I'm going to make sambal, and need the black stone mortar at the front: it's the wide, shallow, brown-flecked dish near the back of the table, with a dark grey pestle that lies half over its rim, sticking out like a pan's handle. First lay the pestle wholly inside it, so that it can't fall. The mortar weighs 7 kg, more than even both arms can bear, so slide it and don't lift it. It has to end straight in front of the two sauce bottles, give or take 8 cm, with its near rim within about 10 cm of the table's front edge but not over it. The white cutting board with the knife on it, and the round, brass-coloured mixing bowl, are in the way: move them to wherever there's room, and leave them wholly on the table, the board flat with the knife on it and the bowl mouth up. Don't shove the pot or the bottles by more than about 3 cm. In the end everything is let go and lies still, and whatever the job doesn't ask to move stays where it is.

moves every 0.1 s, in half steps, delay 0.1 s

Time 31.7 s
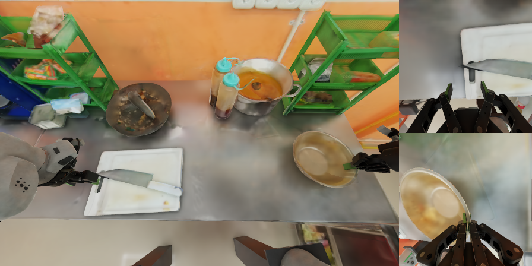C561 R644646291471595511590531469005e595499238 L395644278501600500600499502078e424492207

R498502495
R498502495499502502540 L499512497499500502460
R498502495499502502540 L499524497499500502460
R505476493499500502540 L500538496500498500460
R518446499500500500534 L500548496500498500471
R521440506503500499521 L500540494500498500487
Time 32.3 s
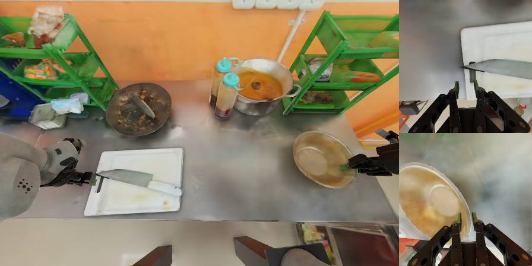C561 R643647289470595509590531468038e595498238 L394646278500600500600500501041e422493209

R521422511504500500509 L502536496500498500493
R518412514508498501500 L502530496
R516408513508498501500 L500524500
R511420515508498501500 L498518499
R509426515508498501500 L498516499
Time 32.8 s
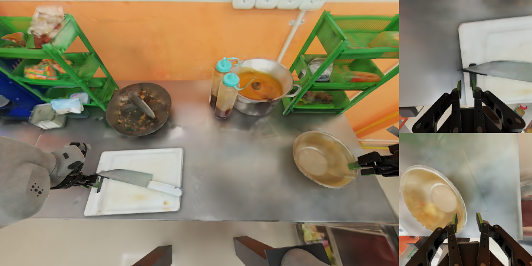C561 R647640287471595508590530467053e596497233 L395652277500600500600500501031e419494215

R508434512506498500500 L497514501
R509438510 L497514501
R511440509 L497512501
R511440509506498500500 L496512500
R511440509506498500500 L496512500
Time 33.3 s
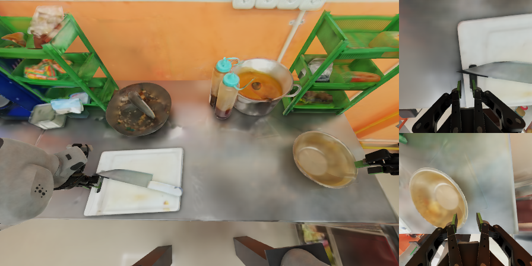C561 R648635287471595508589530467053e596495227 L395654277500600500600500501031e418495217

R511440509506498500500 L496512500
R511444509 L496512500
R511448509 L497508501
R510454508 L497506501
R510458508 L497504501
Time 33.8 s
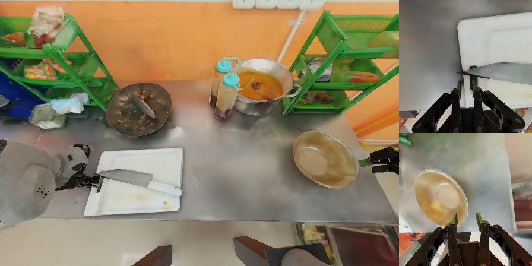C561 R649632287471595509589531467053e596494224 L395656277500600500600500501031e417496219

R508460507
R508460507
R508464507
R504472506
R501486503
